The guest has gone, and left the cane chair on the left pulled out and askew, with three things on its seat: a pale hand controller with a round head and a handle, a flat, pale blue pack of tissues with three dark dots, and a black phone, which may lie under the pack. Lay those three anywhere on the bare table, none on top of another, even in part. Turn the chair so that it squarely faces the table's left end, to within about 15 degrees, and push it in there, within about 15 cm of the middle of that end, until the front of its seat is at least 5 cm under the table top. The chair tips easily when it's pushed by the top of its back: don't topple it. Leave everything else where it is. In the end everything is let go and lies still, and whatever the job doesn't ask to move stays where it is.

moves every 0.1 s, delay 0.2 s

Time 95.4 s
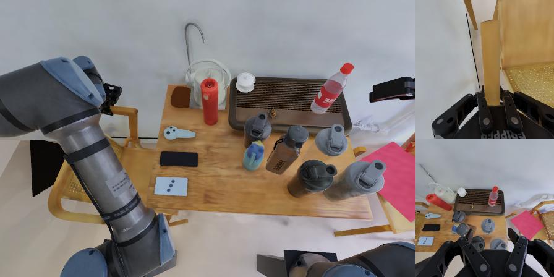C562 R593591320502588547600499497087 L368717407492600500485499401035

L507501507
L506500506501500501515
L505500505501500500515
L504495503500500500540
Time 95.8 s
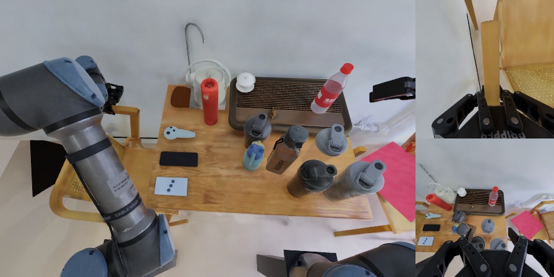C562 R593591320502588547600499497087 L369718409491600501485500401037

L503490501500500500538
L502485500500500500537
L501479500500500500537
L500476500500500500524
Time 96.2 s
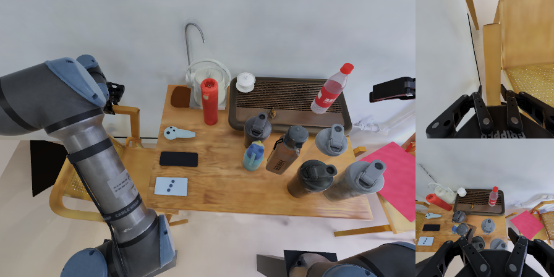C562 R593591320502588547600499497087 L370716410491600501485500401063

L500475499500500500510
L500475499
L500475499
L500475499
